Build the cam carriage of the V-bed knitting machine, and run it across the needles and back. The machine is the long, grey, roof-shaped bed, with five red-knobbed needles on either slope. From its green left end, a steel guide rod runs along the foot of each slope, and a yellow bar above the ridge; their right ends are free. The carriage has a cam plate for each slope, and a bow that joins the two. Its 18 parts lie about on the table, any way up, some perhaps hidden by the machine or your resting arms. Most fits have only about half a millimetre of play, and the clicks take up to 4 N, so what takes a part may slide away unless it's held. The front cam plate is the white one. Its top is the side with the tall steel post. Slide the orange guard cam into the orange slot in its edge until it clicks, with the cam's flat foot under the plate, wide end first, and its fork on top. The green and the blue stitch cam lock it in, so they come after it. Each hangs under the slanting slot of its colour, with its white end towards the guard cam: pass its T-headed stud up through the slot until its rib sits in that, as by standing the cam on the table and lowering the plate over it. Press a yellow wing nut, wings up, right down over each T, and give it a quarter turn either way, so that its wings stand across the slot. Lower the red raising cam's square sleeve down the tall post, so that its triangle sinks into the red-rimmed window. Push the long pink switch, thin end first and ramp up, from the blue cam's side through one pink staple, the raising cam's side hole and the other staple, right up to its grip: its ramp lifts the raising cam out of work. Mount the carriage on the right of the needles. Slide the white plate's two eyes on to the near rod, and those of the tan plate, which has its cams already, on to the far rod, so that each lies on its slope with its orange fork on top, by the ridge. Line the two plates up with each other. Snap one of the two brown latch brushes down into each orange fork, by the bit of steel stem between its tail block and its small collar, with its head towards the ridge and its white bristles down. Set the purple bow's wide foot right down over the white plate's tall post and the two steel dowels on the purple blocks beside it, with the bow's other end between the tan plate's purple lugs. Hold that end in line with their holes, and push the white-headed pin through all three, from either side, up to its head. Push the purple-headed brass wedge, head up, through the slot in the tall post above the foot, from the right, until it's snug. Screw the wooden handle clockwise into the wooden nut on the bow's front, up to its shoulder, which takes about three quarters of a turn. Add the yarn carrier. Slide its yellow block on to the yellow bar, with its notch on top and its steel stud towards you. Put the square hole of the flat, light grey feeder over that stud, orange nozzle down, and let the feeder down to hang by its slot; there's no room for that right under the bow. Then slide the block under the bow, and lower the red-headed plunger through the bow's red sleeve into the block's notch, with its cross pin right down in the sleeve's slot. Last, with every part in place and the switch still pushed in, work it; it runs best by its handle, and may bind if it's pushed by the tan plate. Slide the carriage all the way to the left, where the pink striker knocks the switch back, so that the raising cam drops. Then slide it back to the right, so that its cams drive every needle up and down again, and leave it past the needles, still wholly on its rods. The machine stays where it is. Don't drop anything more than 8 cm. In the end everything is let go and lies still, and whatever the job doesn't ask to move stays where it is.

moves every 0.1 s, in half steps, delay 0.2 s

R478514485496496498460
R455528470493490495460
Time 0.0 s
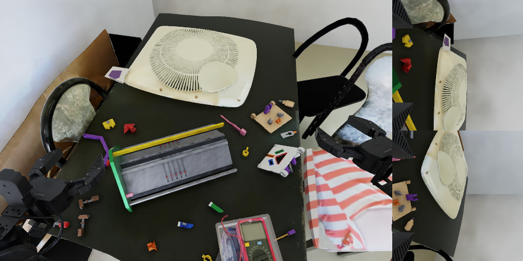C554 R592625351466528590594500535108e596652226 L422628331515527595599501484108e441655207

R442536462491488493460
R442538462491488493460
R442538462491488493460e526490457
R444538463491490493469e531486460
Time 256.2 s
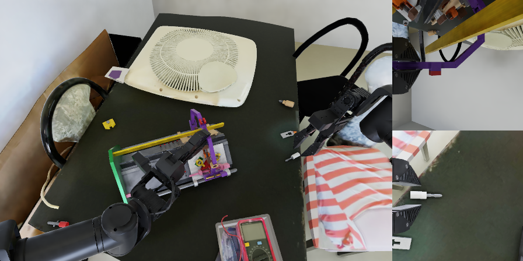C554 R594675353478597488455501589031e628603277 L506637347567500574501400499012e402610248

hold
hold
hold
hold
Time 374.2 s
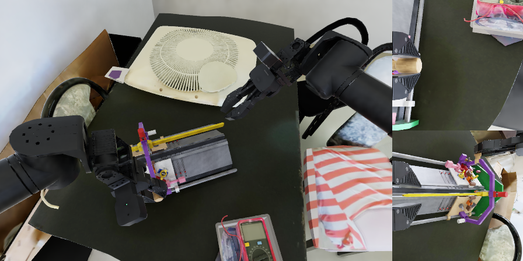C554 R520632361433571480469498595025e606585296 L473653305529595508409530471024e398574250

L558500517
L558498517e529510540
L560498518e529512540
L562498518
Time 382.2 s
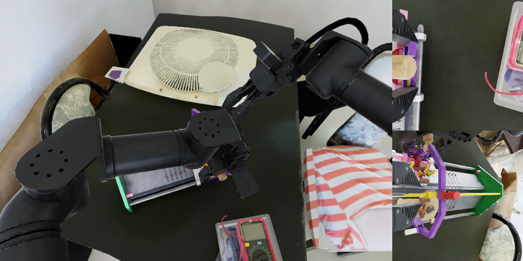C554 R520632361433571480469498595025e605585296 L514669327497598517406503465069e443583285

hold
L500502500500500500518
L500502500500500500518
L498500500500500500516
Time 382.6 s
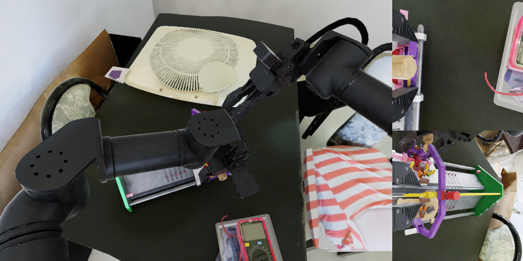C554 R520632361433571480469498595025e605585296 L514669327497598517406503465069e443583285

L498498500500500500508
L501478496
L501458494
L501432492
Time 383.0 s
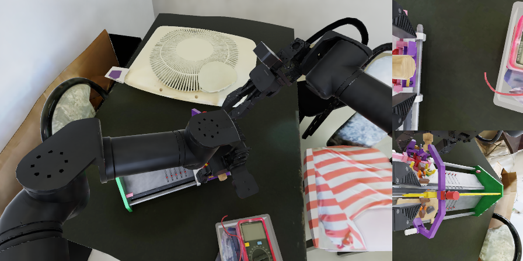C554 R520632361433571480469498595025e605585296 L514667326497598517406503466086e442581284

L499416490
L494406487e477472491
L488404486e473472489
L466418486
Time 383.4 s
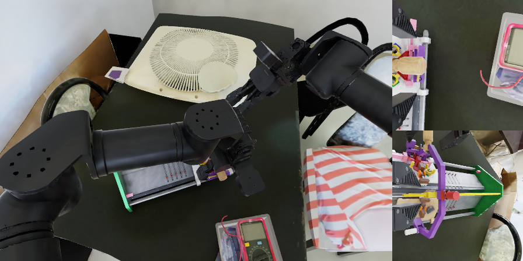C554 R520632361433571480469498595025e605585296 L514651323496599517406502466086e438576283

L445430485
L445456489
L463476491
L473490493
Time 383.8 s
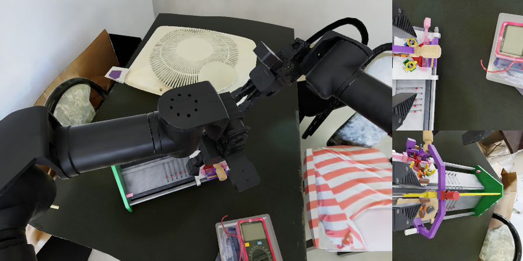C554 R520632361433571480469498595025e605585296 L505640321497598518406503465086e431572279

L476492495e483478488
L482492496e487476488
L480492499
L482494498
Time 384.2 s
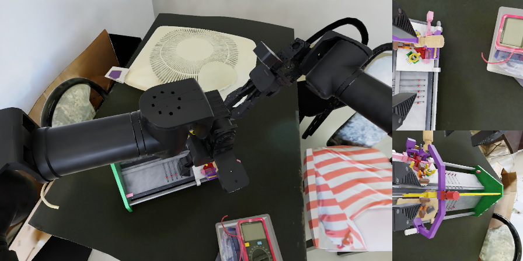C554 R520632361433571480469498595025e605585296 L501639320497598518406503465086e427570277

L484494496
L484494496
L488494497
L494496497e497488496
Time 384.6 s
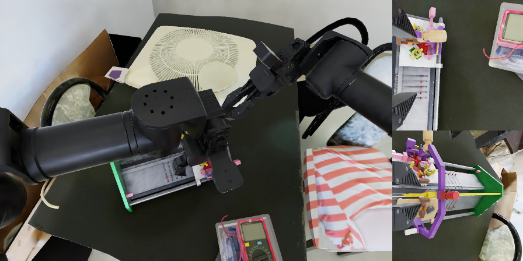C554 R520632361433571480469498595025e605585296 L498639319497598518406503465086e425568276

L496498498e500488498
L496498499
hold
hold
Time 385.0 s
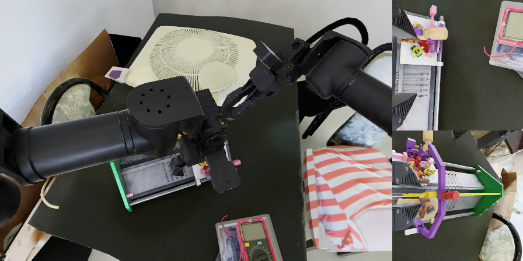C554 R520632361433571480469498595025e605585296 L498638319497598518406503465086e424567275

hold
hold
hold
hold
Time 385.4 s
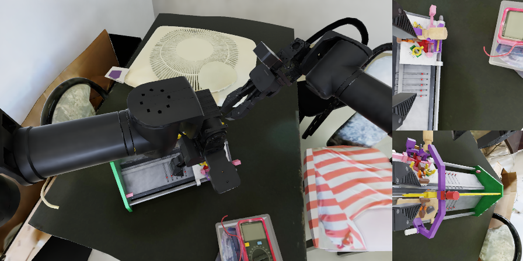C554 R520632361433571480469498595025e605585296 L498638319497598517406503465086e424567275

hold
hold
hold
hold
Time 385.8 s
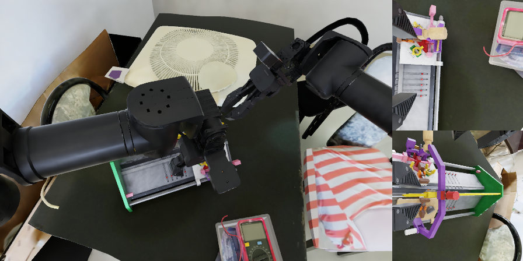C554 R520632361433571480469498595025e605585296 L498638319497598517406503465086e424567275

hold
hold
hold
hold
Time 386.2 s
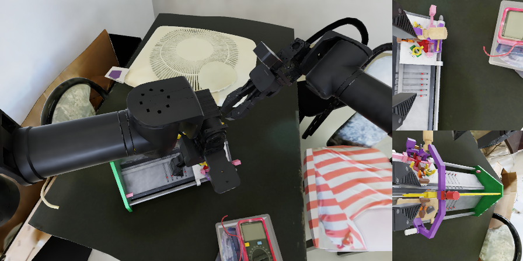C554 R520632361433571480469498595025e605585296 L498638319497598517406503465086e424567275

done
